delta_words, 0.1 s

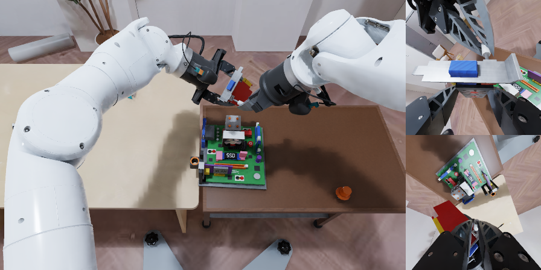R 103 518 399, -47 86 20, -59 -14 -79, 10. L 84 560 468, 82 57 -8, -48 59 -65, 53. Camera 814, 0 86 51, 100 0 0

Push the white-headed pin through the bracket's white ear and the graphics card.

R up 2 away 1 tipaway 0 close 10 L right 0 tipaway 0 close 41
